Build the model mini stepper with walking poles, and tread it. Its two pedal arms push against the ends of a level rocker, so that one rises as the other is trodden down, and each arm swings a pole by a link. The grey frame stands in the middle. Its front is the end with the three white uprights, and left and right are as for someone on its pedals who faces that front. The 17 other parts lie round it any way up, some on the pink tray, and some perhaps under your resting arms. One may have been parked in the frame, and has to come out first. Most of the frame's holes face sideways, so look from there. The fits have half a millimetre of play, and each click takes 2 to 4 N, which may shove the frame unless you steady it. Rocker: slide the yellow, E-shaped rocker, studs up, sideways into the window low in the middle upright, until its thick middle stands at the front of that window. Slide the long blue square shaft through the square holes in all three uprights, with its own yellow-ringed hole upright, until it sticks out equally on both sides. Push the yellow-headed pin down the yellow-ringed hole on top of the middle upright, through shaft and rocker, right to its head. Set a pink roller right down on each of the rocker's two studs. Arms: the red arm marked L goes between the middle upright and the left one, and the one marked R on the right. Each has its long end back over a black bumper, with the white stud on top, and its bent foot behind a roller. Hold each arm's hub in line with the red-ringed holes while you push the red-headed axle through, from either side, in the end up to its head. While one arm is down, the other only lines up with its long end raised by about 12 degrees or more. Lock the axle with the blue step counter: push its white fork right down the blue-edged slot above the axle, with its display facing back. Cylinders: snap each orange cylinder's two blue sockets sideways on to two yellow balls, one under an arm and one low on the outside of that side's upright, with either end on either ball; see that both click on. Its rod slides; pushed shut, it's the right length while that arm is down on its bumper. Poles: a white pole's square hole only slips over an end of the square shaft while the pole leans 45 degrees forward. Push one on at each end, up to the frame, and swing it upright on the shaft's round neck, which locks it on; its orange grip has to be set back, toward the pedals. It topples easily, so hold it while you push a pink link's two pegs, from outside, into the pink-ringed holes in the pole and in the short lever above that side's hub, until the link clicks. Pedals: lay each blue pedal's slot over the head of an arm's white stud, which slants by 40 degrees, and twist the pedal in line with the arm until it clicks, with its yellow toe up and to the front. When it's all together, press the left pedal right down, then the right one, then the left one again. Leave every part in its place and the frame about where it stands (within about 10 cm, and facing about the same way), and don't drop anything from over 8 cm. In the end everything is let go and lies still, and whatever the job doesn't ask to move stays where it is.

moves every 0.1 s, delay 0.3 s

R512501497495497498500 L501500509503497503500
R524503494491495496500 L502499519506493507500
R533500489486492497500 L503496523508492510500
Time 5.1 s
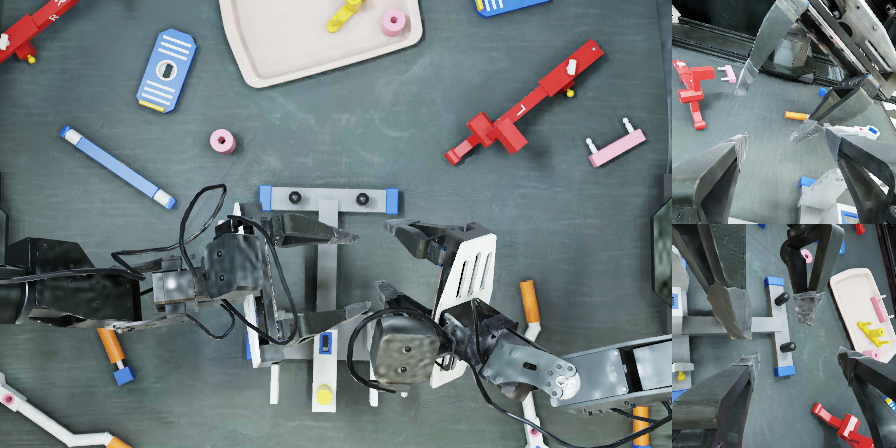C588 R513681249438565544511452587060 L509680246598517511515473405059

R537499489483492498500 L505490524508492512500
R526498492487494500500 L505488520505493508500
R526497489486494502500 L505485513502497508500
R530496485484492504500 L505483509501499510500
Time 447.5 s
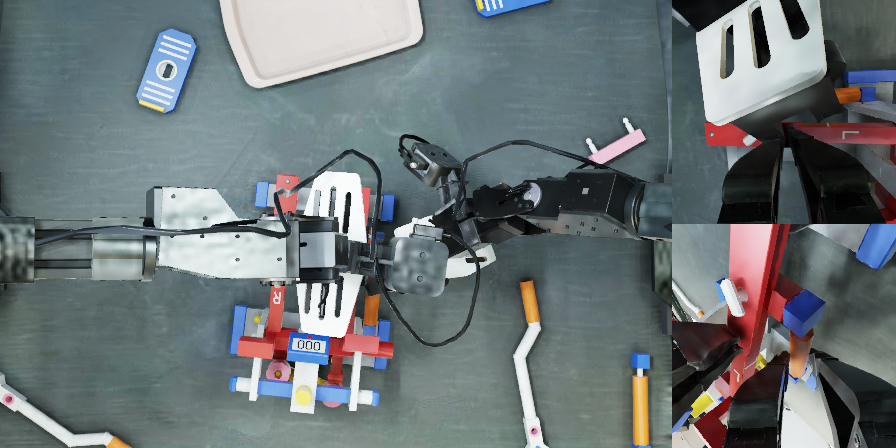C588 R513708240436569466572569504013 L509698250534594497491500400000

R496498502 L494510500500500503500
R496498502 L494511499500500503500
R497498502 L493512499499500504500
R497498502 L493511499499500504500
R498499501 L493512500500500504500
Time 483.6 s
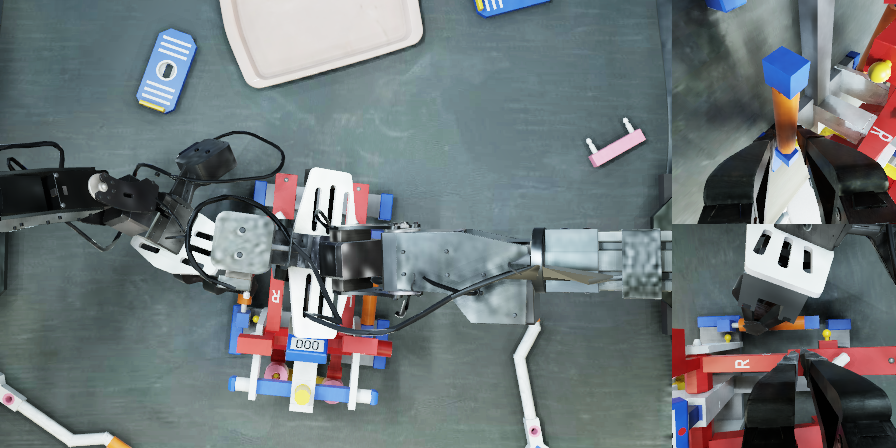C588 R486691251448585504511502599000 L478710240560570462570431482014

R507521502500500497500
R508521501500500497500
R508522501500500496500
R507519501500500497500
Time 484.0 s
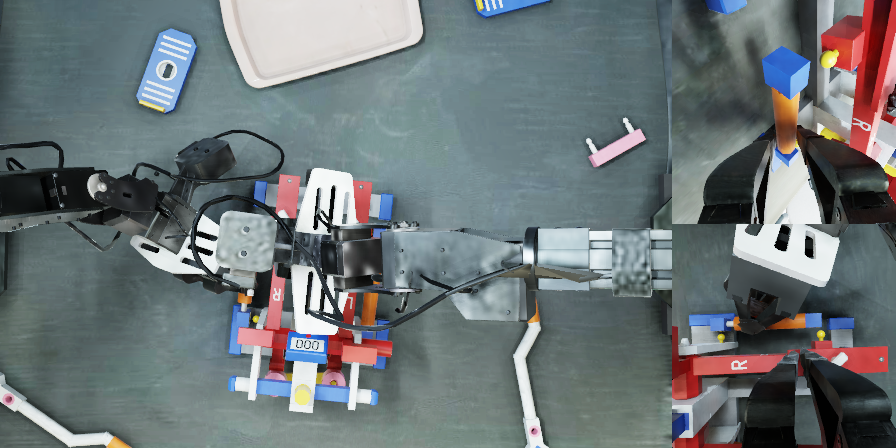C588 R486695251447585505510501599000 L478710240560571463570431482014

R507516501500500497500
R506514502500500497500
R507514502500500496500
R507515502500501496500
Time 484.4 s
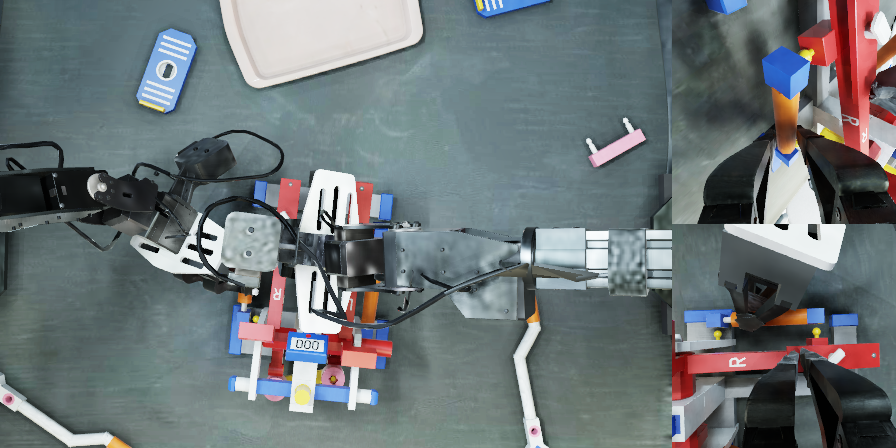C588 R487697251447585504510501599000 L478709240560571463570431483014

R507514501500500496500
R505513501500500497500
R505511501500500497500
R506512501501500496500
R506511502500500497500
R506512501500500497500
R505511501500500497500
R505511501501500496500
R505511501500500496500
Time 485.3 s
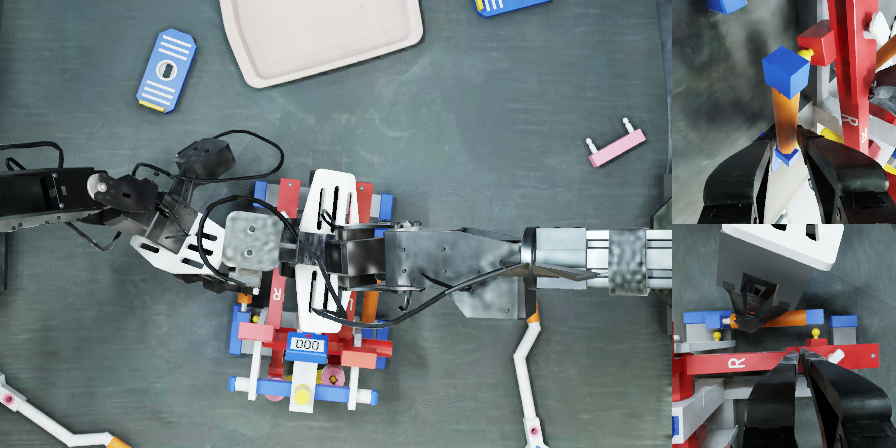C588 R487697251447584504510501599000 L478709240560571463570431483014

R506512501500500496500
R505511501500500497500
R506512501500500496500
R505512501500500497500
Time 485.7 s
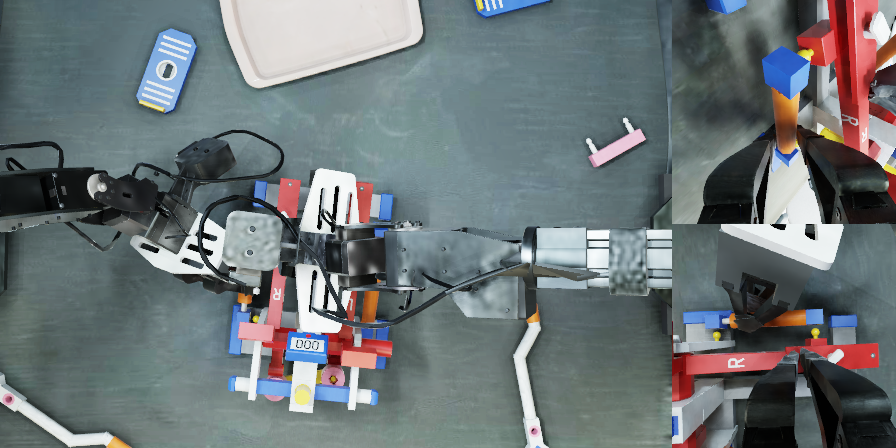C588 R487697251447584504511501599000 L478709240560571463570431482014

R505510501500500497500
R505511500500500497500
R505511501500500497500
R505510501500500497500
R505511500500500496500
R505511500500500496500 L502500500
R505512501500500497500 L503501500
R506511500500500497500 L505500499
R505510501500500497500 L507500500
R506512500501500496500 L509500500
R505511501500500497500 L510500500
R505511500500500497500 L510500500
R505511500500500497500 L511498501
R505511500500500497500 L509498500
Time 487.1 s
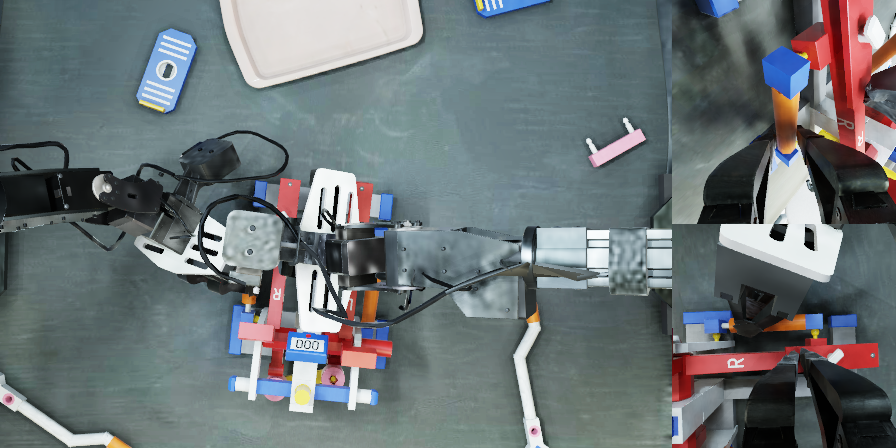C588 R487697251447584505511501599000 L479709240560571462570431483014

R505511500500499497500 L506498500
R505511500500500497500 L505498500
R506512500500500496500 L505498500
R505511501501500497500 L505498500
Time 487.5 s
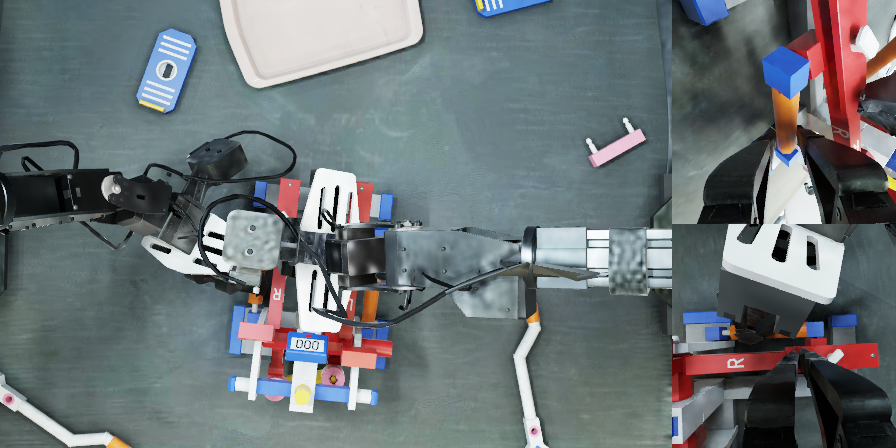C588 R487697251447584505511502599000 L481709240560571463571431483014

R505511501500500497500 L505498500
R505511499500500497500 L504498500
R505511499500499496500 L504499500
R505511500500500496500 L504498501
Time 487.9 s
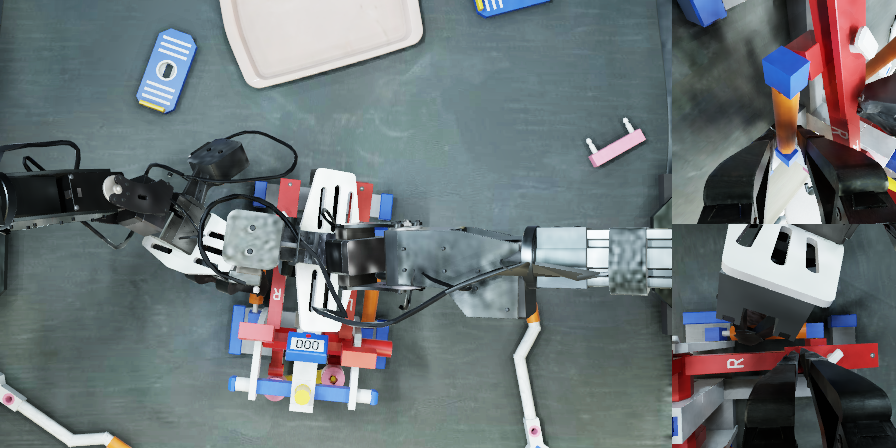C588 R487697251447584505511501599000 L481709240560571462571431482014

R506512500500500496500 L504498500
R505512500500500497500 L504498500
R505511500501499497500 L504499500
R504511500500500497500 L504499500
R505511500500500496500 L504498500
R505511500500500497500 L504498500
R505511500500500497500 L504498500
R505510500500499497500 L504498500
R506512499500500496500 L502499500
R506511500500500497500 L501499500
R505512500500500497500 L500500500500500500514
R505511500500500497500 L500500500500500500509
R505511500500500496500 L500500500500500500506
R505511500500500497500
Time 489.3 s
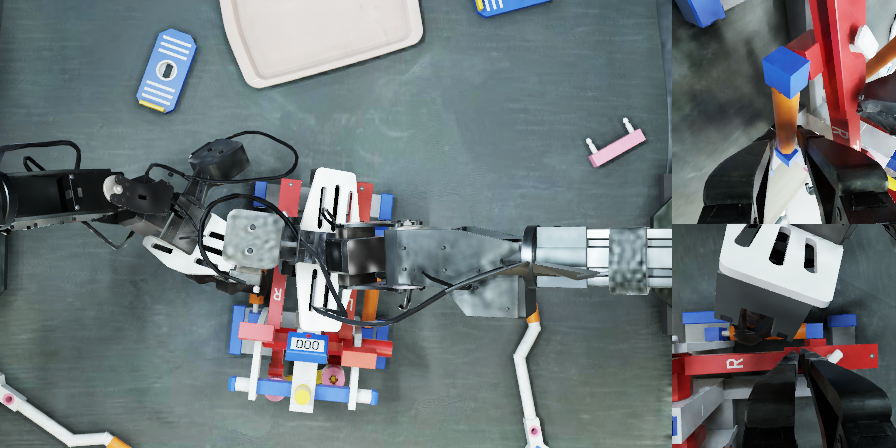C588 R487697251447585505511502599000 L481709240560571462570431482015

R505512500500500497500
R505511500501500497500
R505511499500499497500
R505511499500500497500
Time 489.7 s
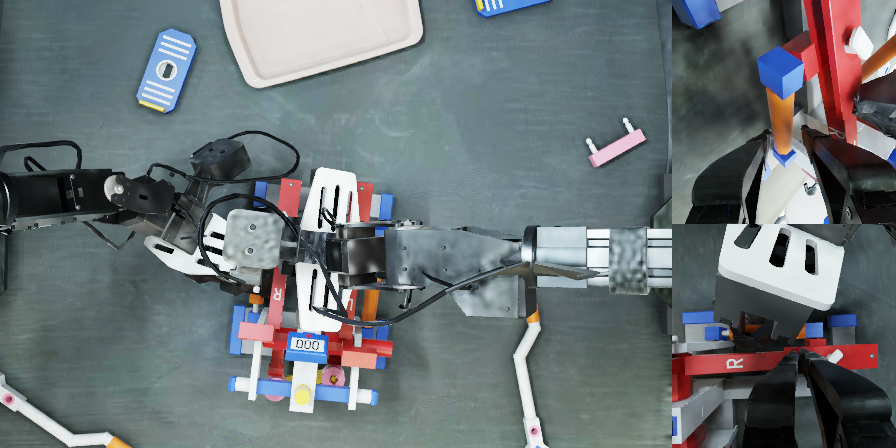C588 R487697251447585505511502599000 L481709240560571462570431482023

R505511499500500497500
R505511499500499497500
R504507501500500498500 L492491505
R501502500500500499500 L483483510
R501494500 L480479512501500500500
R501484500 L479483511502501500500
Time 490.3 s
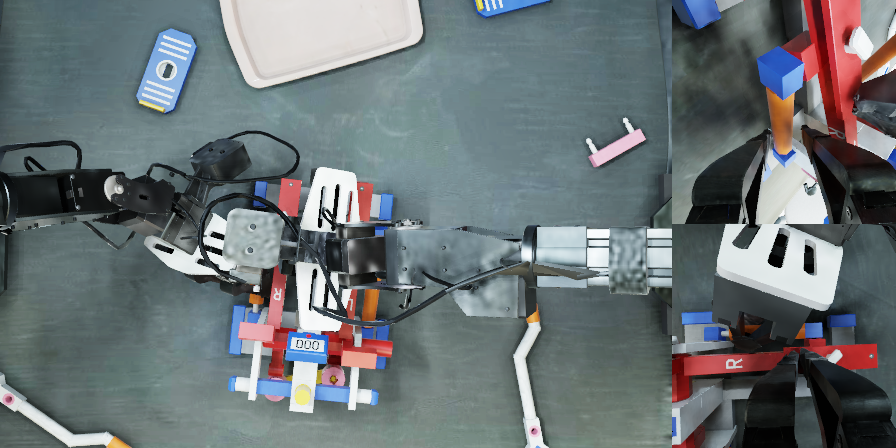C588 R487697251447584505511501599000 L481709240560571462570431482023

R501477504501499499540 L480488504505504500500
R499470507502499501540 L481492498507507499500
R500468518503499501540 L478494493510510499500
R501470526504499500529 L475493491513512498500
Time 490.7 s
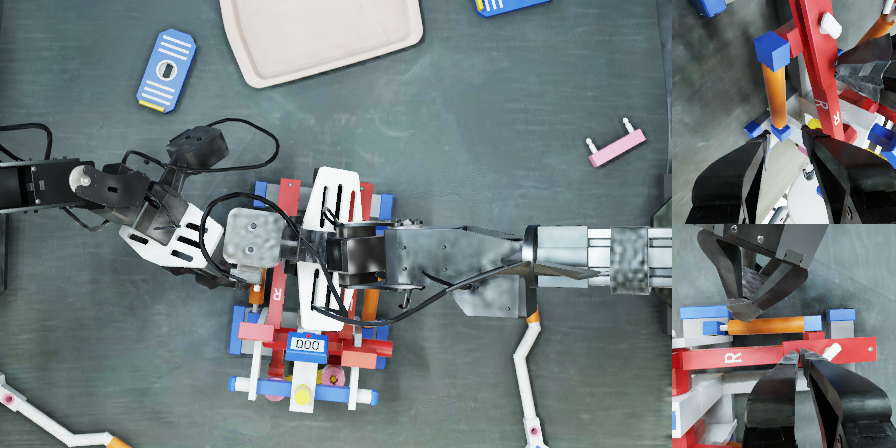C588 R488697252450586505511501599005 L476702242560571462569431479023

R506474536505499498516 L475493492514512497500
R509475539505499497506 L477494494514512497500
R508477536504499497500 L481497496512510497500
R510483536504499497500 L483497497511509497500
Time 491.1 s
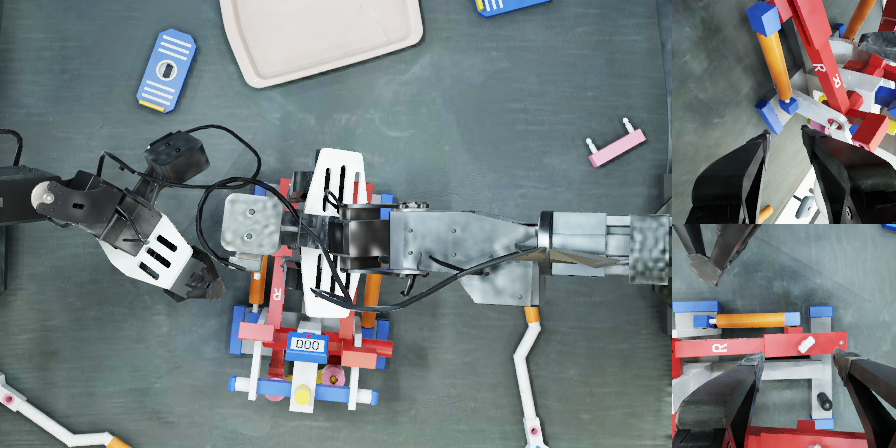C588 R490691257452588507509497600055 L469698240557574464564433463023

R512488537504498496500 L484497498511508497500
R514490539504498496500 L483497498512508497500
R516493539504498496500 L483497499513509495500
R517496538504498496500 L483496501514510494500
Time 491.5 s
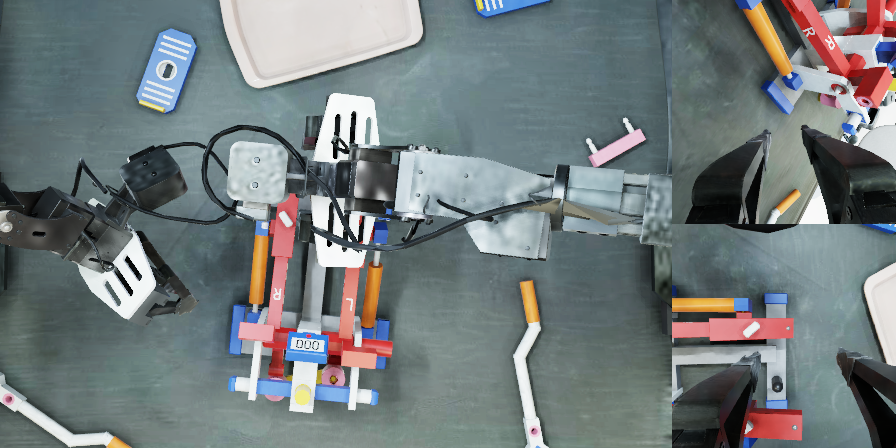C588 R495688270459591511507491599058 L463695238557576468555436446023

R513497529503498497500 L487497502511507495500
R515499527502498496500 L488498502511507496536
R519502529502497495500 L489497502511507495536
R522504532502497494500 L489497502511507495524
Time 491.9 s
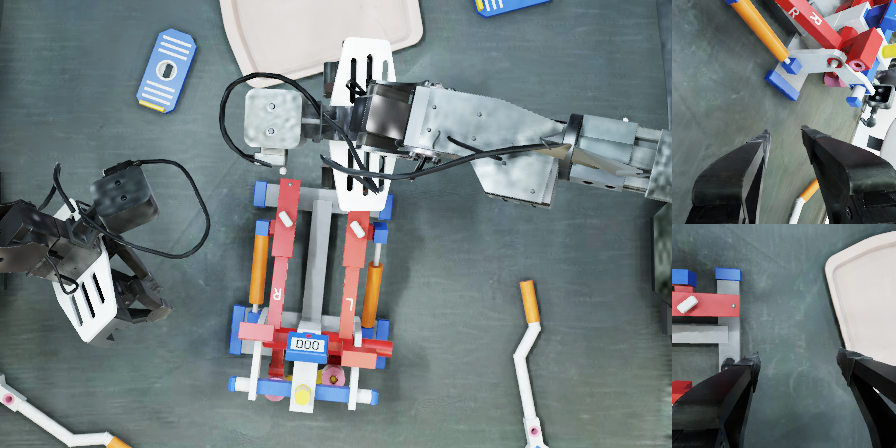C588 R500689283465593514503486599058 L458692238559576473543442431023

R524505533501498494500 L490497502511506494506
R527508532500498493500 L491497503511506494500
R528509532500497493500 L491496504511507493500
R519507521500498495500 L493500503508504496500
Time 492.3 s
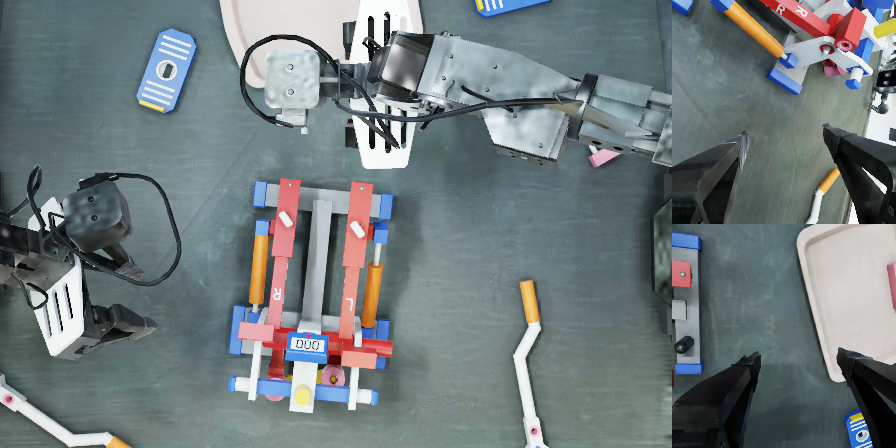C588 R507690293471594515498483599058 L454690238562575478533449421058

R521507520499498495500 L495499503508504496500
R524508521499497494500 L495497502509505494500
R530510526498497492500 L494496503510506493500
R522507520499499495500 L496499502507504495500
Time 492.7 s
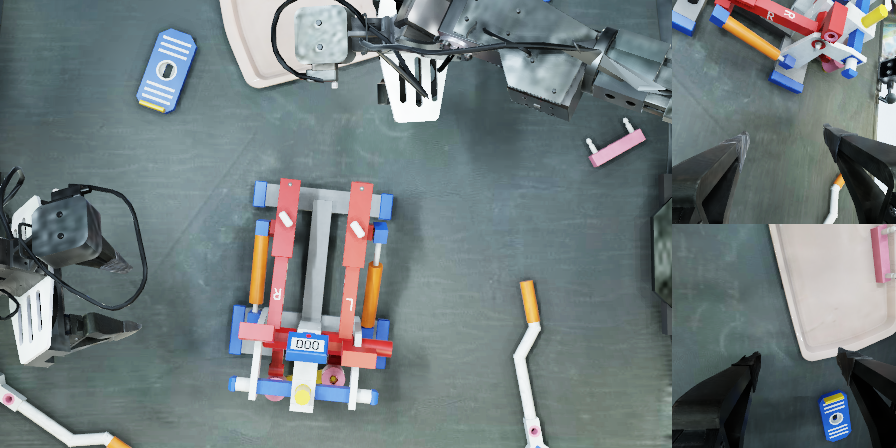C588 R515692303477596515494483598058 L452687239567572481523456413058

R523506518498498495500 L496499502507504495500
R527507519498497495500 L496497502508504494500
R533509523497497494500 L495494502509506492500
R524507518498498496500 L497498502507504495500
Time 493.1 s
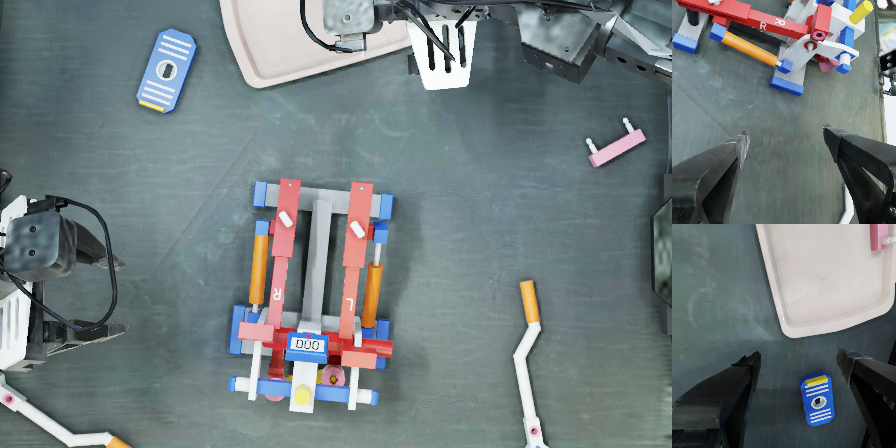C588 R523695310484598514490485598058 L450684239572568484514463408058

R525506515497498496500 L497497502506504494500
R528507514496496495500 L496496502507505493500
R535509518495496494500 L496493502509506491500
R527507514496498496500 L498498501507504495500
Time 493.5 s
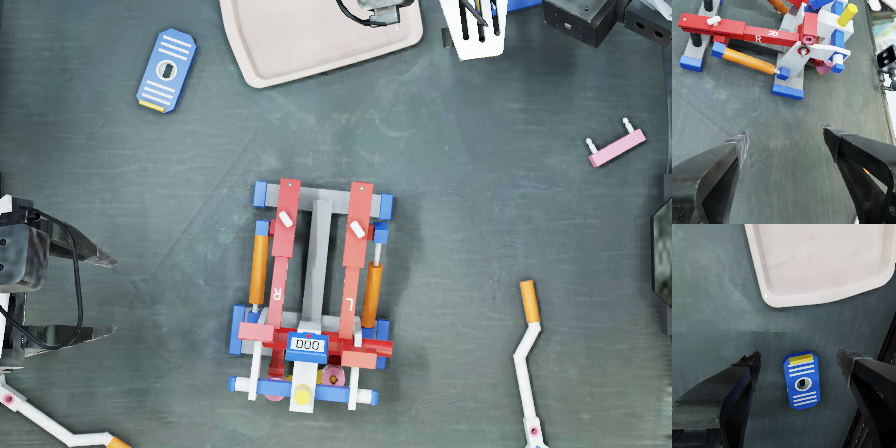C588 R532697317489599511485487598058 L448681240577563485506470405058

R527506512496498496500 L497496499507504493500
R530507511495497496500 L497493500509505490500
R527507509496497496500 L497493499508506491500
R527506509496498497500 L498490503510505491500
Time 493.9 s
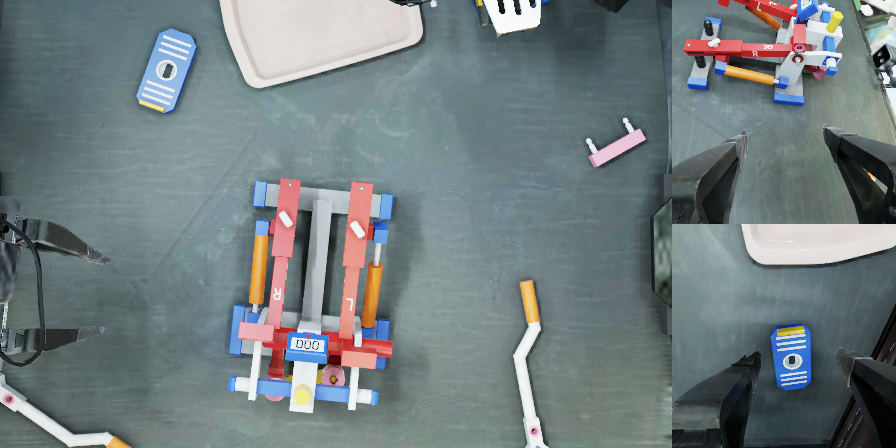C588 R542699323495600507480492598058 L447678240582556486498479402058

R526505508495497497500 L499486506512503489500
R518504505496498498500 L505492515508496497500
R510503502 L511499522504490507500
R502502499 L515504529500484514500
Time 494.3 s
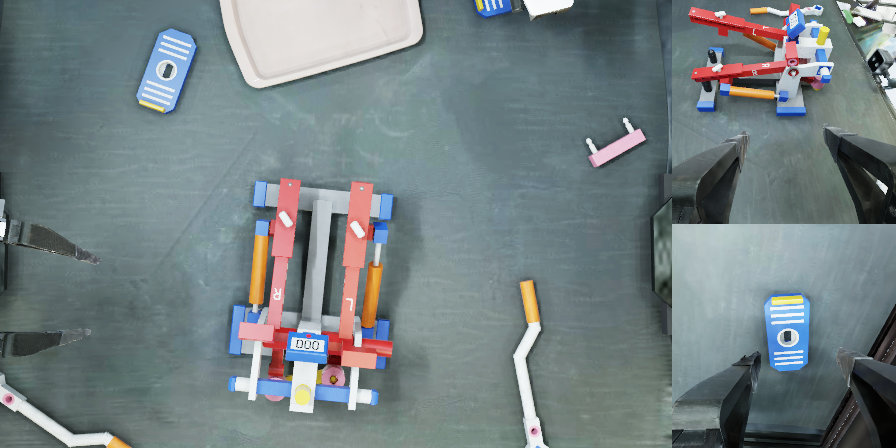C588 R551701327498600503475497597058 L446674240588546486490489401058

R500501498 L517503531497482515500
R500501498 L516506529496482515500
R499501498 L516507530495482515500
L515508529495482515500
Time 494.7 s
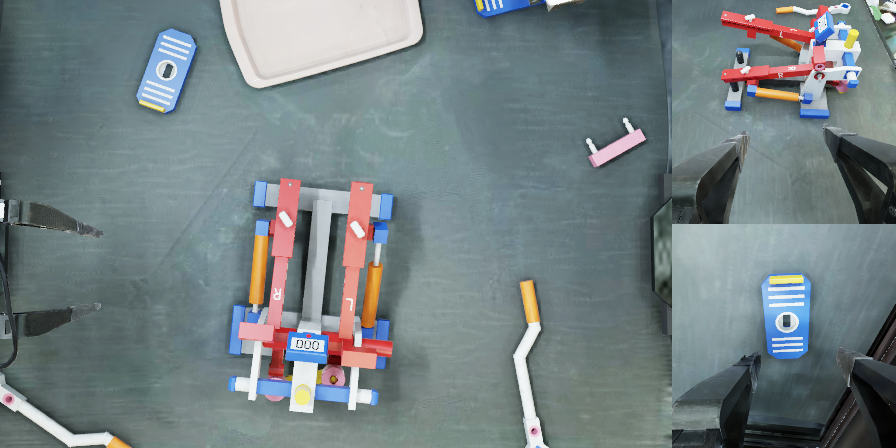C588 R555702328500600501475499597058 L448673247585553498501493400058

L514508531495481515500
L512510531494482515500
L511510532494482514500
L510511531494483513500
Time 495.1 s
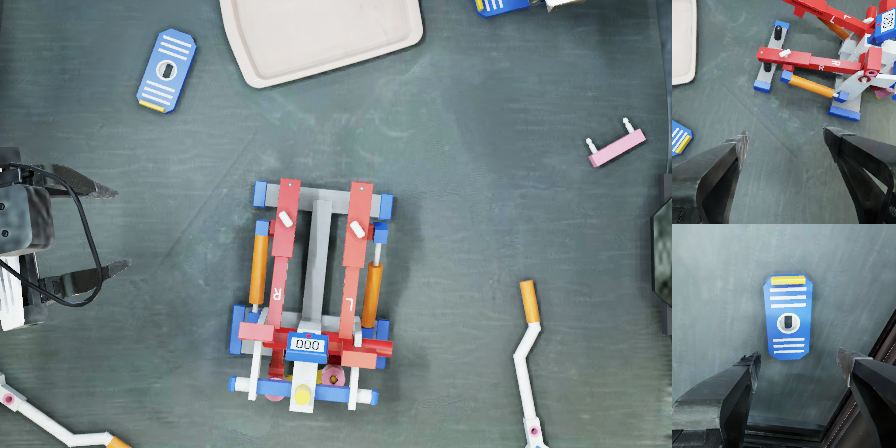C588 R555702328500600500475500597058 L452675257573567511524490403058

L508510527494485511500
L508507522495487508500
L506504515497491505500
L505503512498493504500
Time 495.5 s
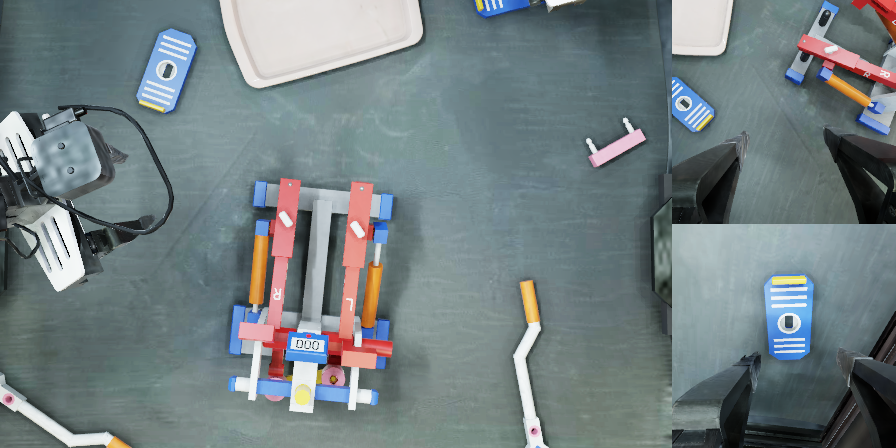C588 R555702328500600500475500597058 L455679266558579519544489411058

L504503512498494503500
L504504514498494503500
L504503513498494503500
L503503512498494503500
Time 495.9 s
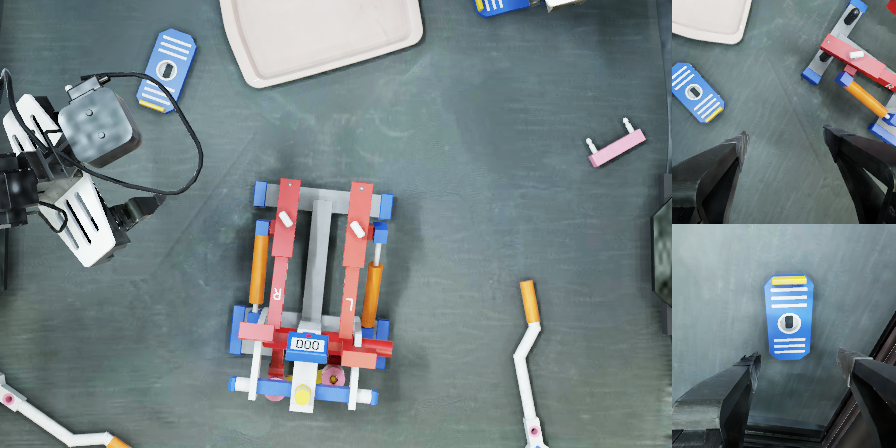C588 R555702328500600500475500597058 L456681271550584521553489416058

L504503512498494503500
L504503512498494503500
L503501510498495502500
L503500507499497500500
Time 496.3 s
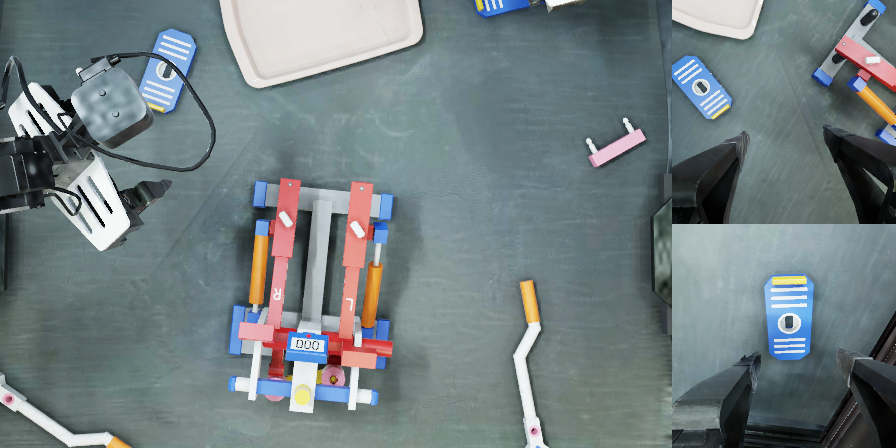C588 R555702328500600500475500597058 L456683274545587521558490419058

L503500505
L502499504
L502499504
L502500504
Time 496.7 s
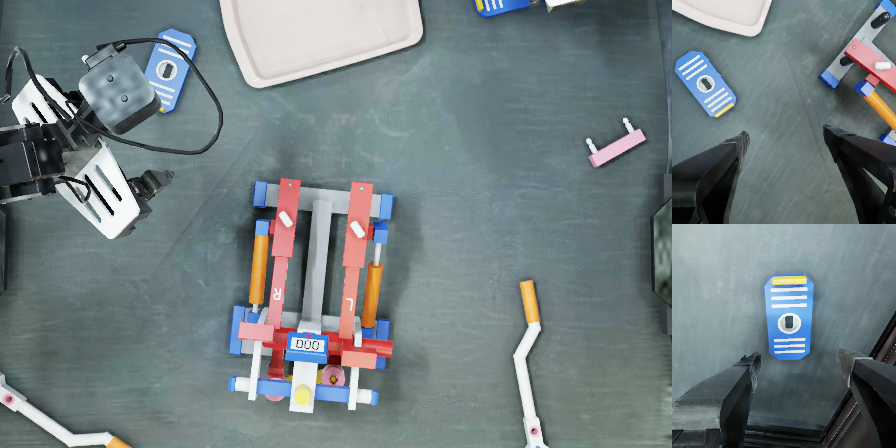C588 R555702328500600500475500597058 L456683275542588521561489422058

L503499503
L502499503
hold
hold
hold
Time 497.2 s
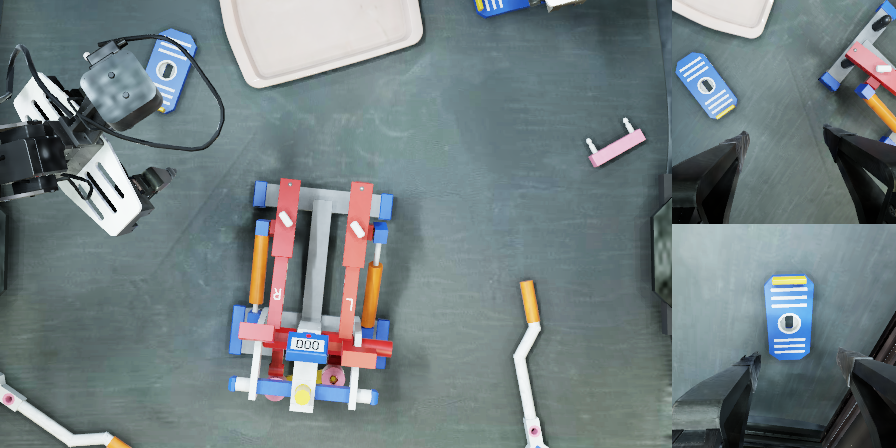C588 R555702328500600500475500597058 L457683276542588521562489422058

hold
L501506510497494505500
L501512521494488509500
L499517528491484512500
L498518530490482512500
L496520528489482512500
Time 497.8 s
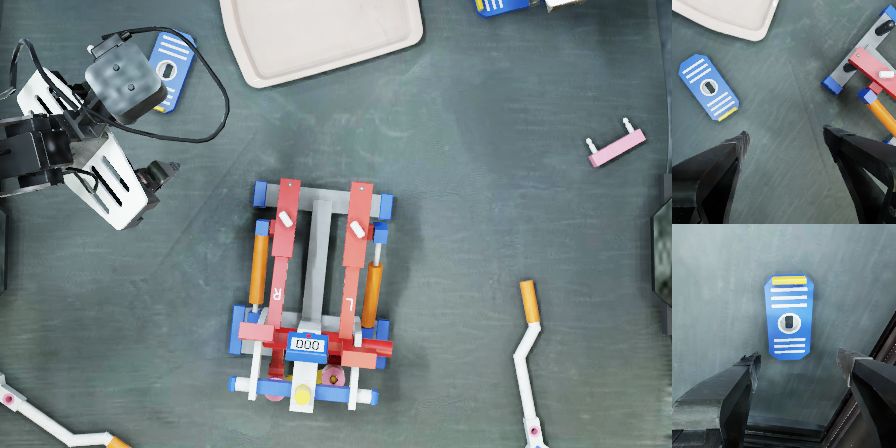C588 R555702328500600500475500597058 L457684278539589522565490425058

L495520527489483511500
L494520526490484510500
L493517523491485509500
L495513516493488507500
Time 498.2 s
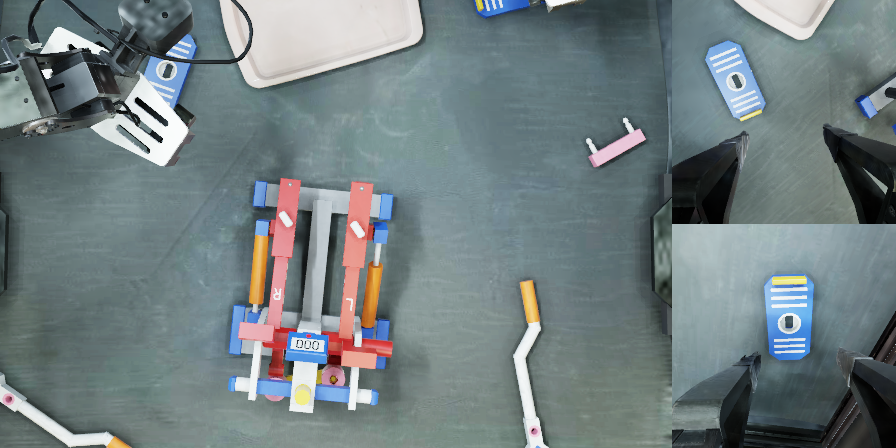C588 R555702328500600500475500597058 L457691289521596517580493441058

L495510513494491506500
L496509510494493505500
L495507509495493504500
L496506507496494503500
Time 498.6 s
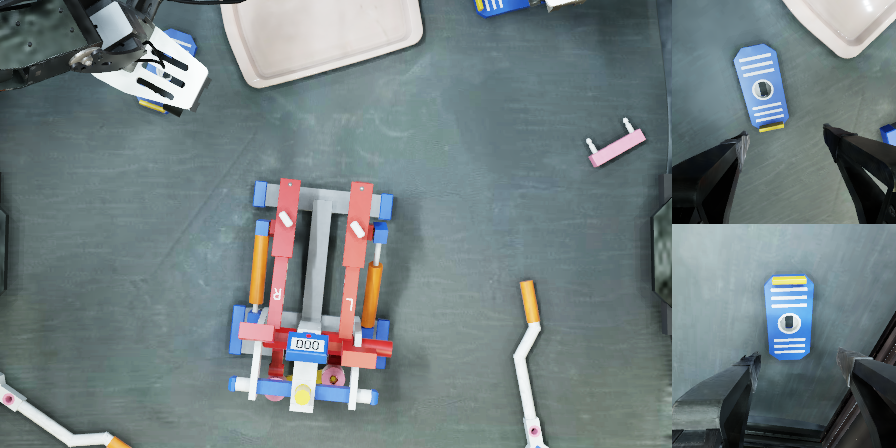C588 R555702328500600500475500597058 L455697297509599510589496455058

L497503504497495502500
L497503503497496501500
L497502502497496501500
L497503503497496502500
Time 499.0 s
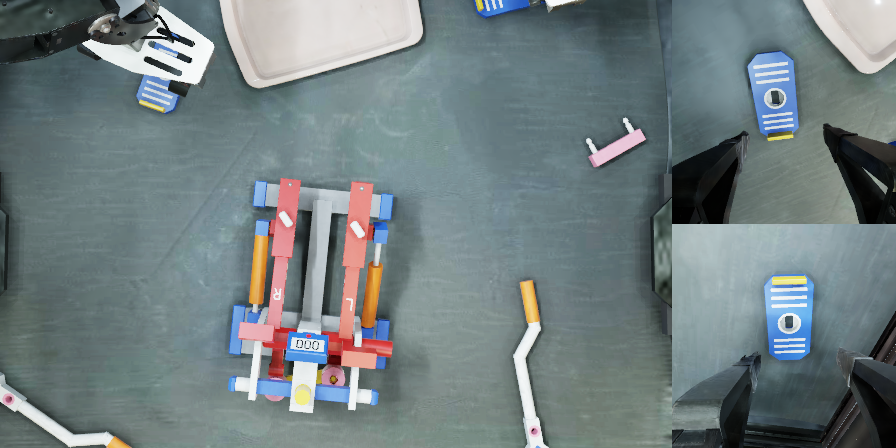C588 R555702328500600500475500597058 L454700300504600505593498462058

L497503504497496502500
L497501502498497502500
L498499500
L498499498
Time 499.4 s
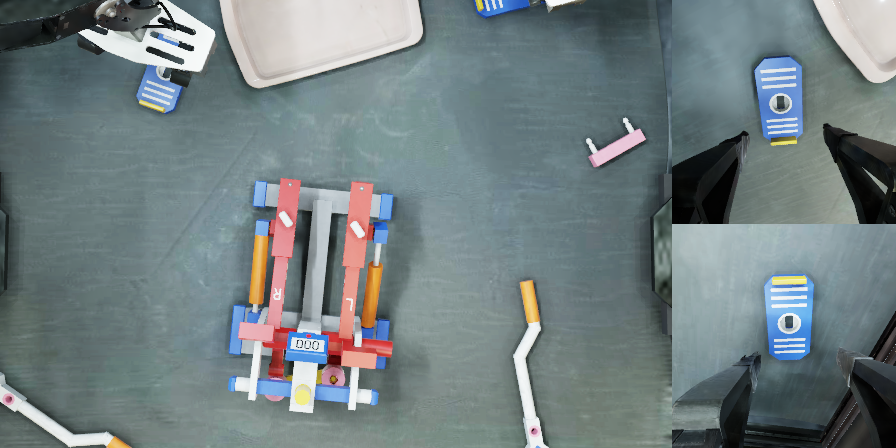C588 R555702328500600500475500597058 L453702302502600502594499466058

L499498498
L498498498
L499498498
L500498499
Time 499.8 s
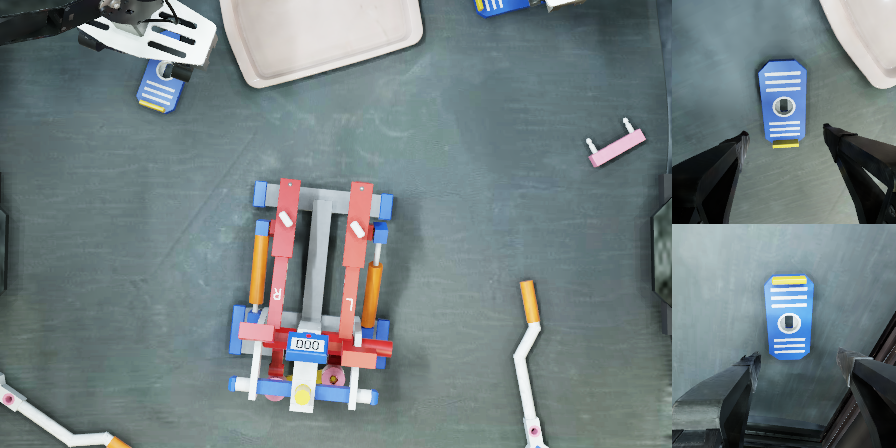C588 R555702328500600500475500597058 L453702303500600501595500468058

L500498499
hold
L500498499
hold
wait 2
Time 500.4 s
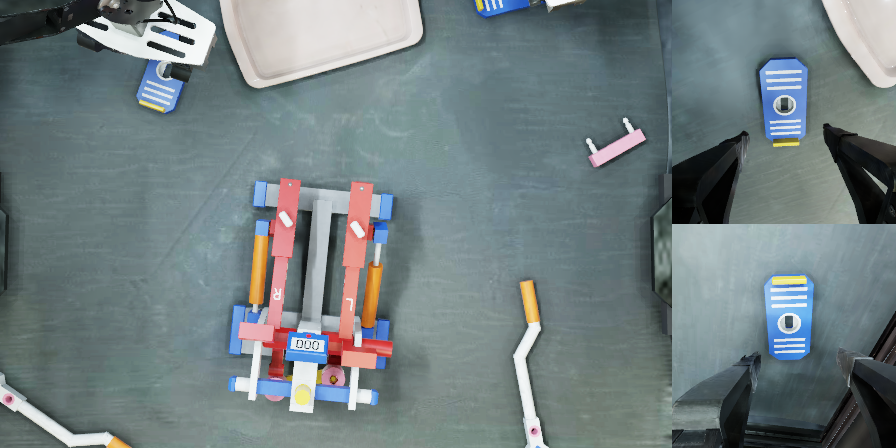C588 R555702328500600500475500597058 L453702303500600501595500468058

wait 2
R500511499 L499512499
R500521498 L500521499499500500500
R501521497 L500521499
R501520496499501499500 L499522498
R502518495 L499520499498500501500
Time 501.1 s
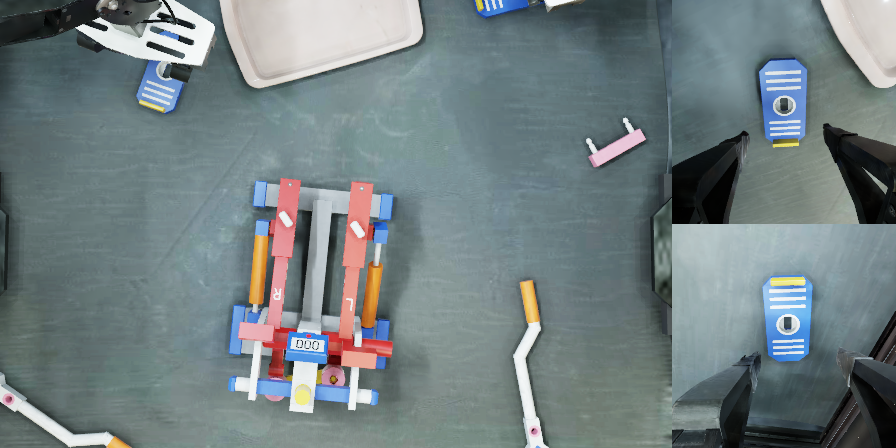C588 R554704328500600501475499597058 L453703303501600501595499468058

R502518495 L499520498
R501516495 L499517498
R501513496 L498516499
R501512496 L498514499
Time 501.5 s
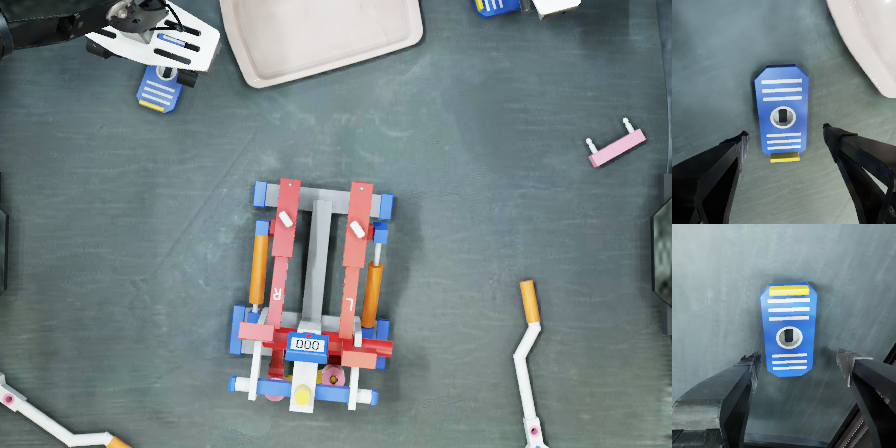C588 R554710328500600501475499597058 L453709303501600501595499469058

R501511496 L498514499
R501512496 L498513499
R502512497 L498513499
R502509496 L498511499
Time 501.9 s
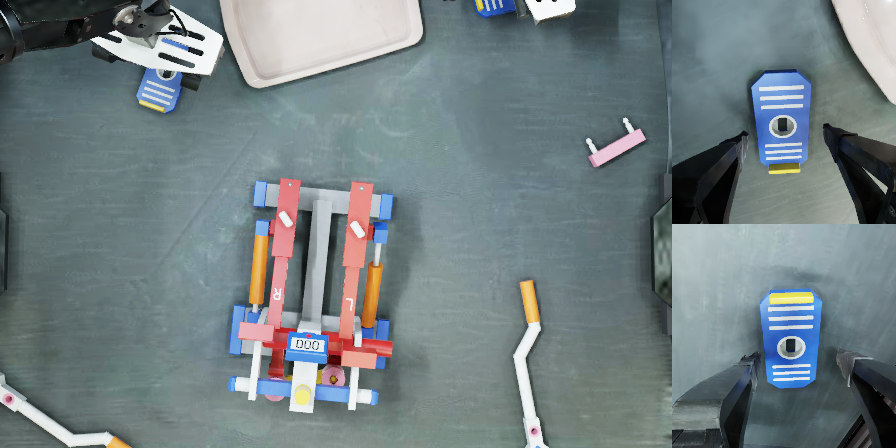C588 R554713328500600501475499597058 L454712302501600500595499469058

R501506496 L498507499
R501504496 L498505499
R502503497 L498505499
R501503496 L498505499
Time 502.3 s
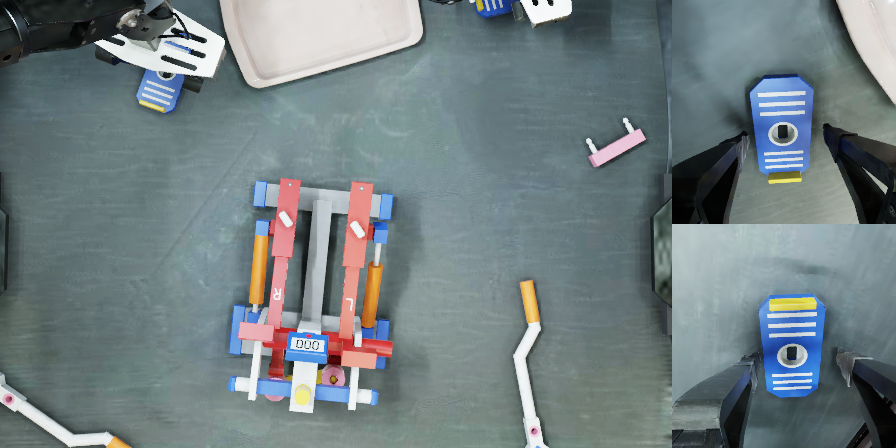C588 R554716328500600501475499597058 L454715303501600500595499469058

R501502497 L498505499
R500502498499500499475 L498504499499500501474
R501501500500500499475 L498503500499500501474
R500501500500500499485 L498502500500500501485
R500500501500500500489 L499502499499500501488
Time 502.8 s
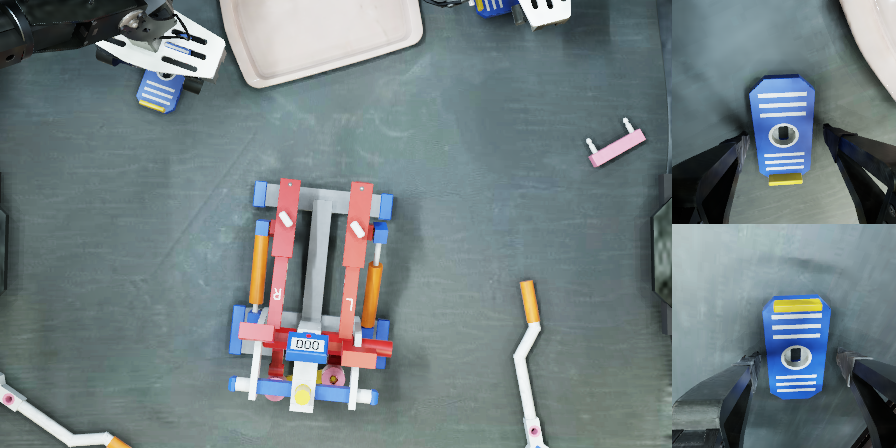C588 R555716327500600500475500597053 L453715302501600500595499469053

R500500500500500500489 L499501500500500501488
R499500500500500500489 L499501499500500501488
L499502500
L499502500
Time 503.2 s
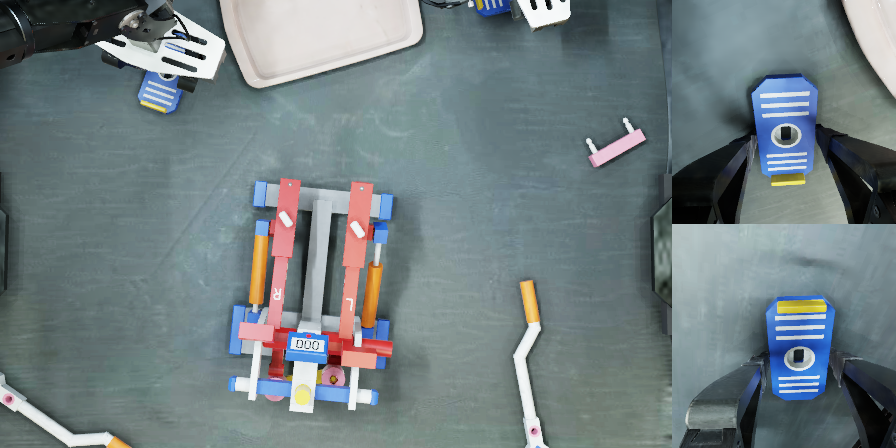C588 R555716327501600500475500597045 L453716302501600500595499468045

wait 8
L498502500
hold
hold
R500488500 L499490500
R500477500 L499479500
R497472498501497500490 L505474499500498500490
R493471497502494502490 L513471499501495497490
R490475490502490501490 L521474495501491496490
R488476485502486501490 L527476490500489496490
R486476479502482501490 L533477483499486497490
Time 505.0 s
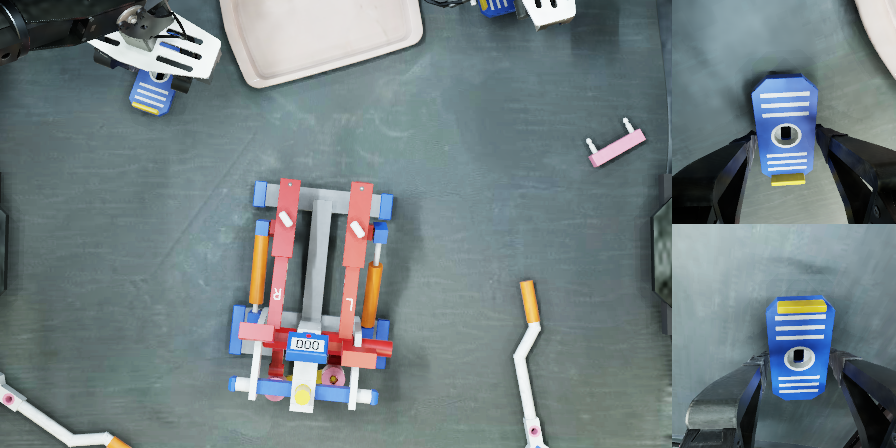C588 R555712325503600498474502597045 L452712301497600497595502470045

R486477474502480500490 L537476480499483497490
R492482479502485500490 L530480483499487498490
R493483479502484500490 L528482481498487498490
R494483477501483500490 L530480479498485499490
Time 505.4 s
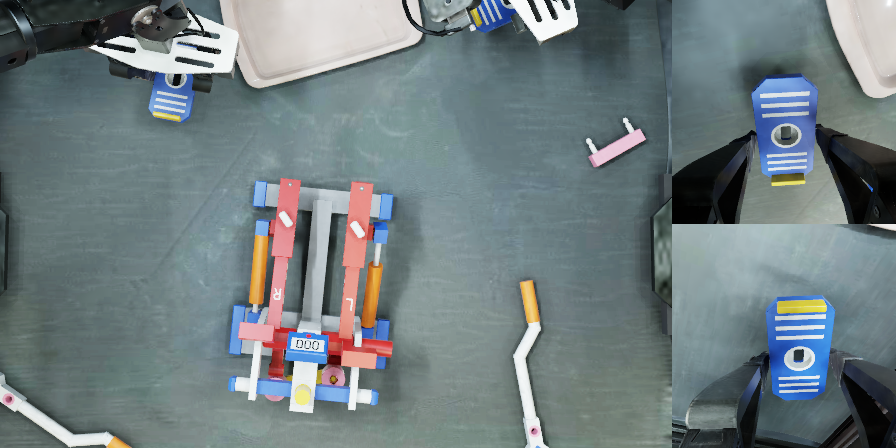C588 R551706319503600500458501591045 L459706297498600495599501487045

R495485480501485500490 L528482480498487498490
R495485477501484500490 L528481477498488499490
R496484476501483499490 L529479475497485499490
R497486479501485499490 L526480477498487499490
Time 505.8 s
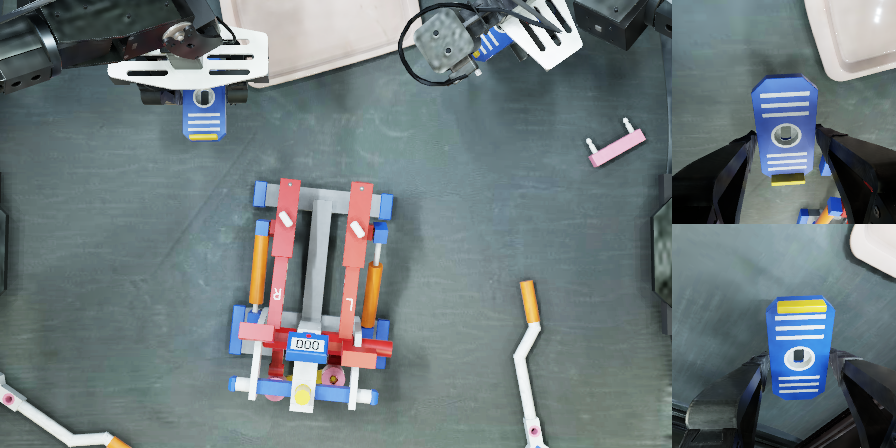C588 R547701311503600501441501581045 L467702290499600492600502506045

R497486478501484499490 L526480473498487499490
R499485477501483500490 L526478471497485500490
R499486479501485500490 L524480473497488500490
R500486476501483499490 L523480470497488500490
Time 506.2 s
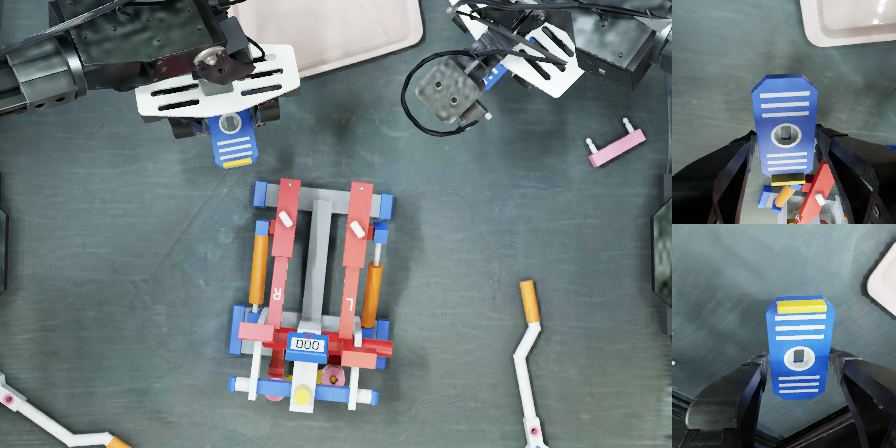C588 R545697303504600503427501569045 L475698283499599489597504523045

R501486473501480499490 L523478468497485501490
R502489480501485499490 L518482474498489500490
R503489478501484499490 L516482476498492500490
R504487475501481498490 L515482478498491500490
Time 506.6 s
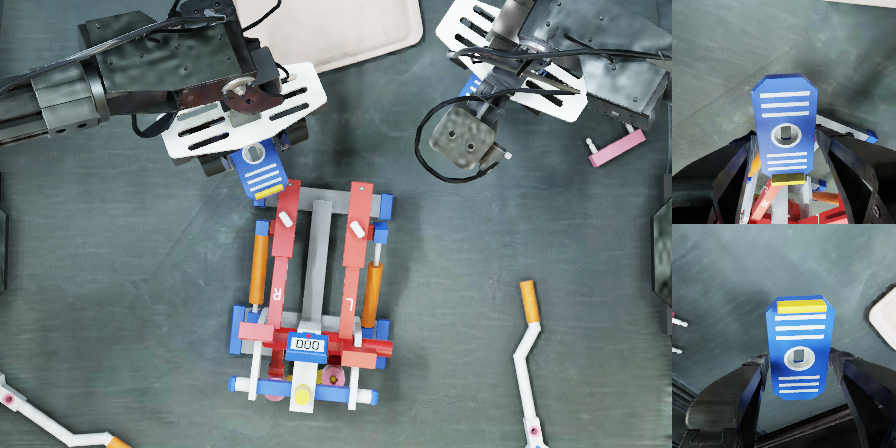C588 R545693294505600505415502553045 L481693273498599485591508541045

R505485470501477498490 L514483480498491500490
R506486467501476498490 L512485480499493500490
R508486469501476498490 L509490485499496499490
R509487471502476498490 L507494489
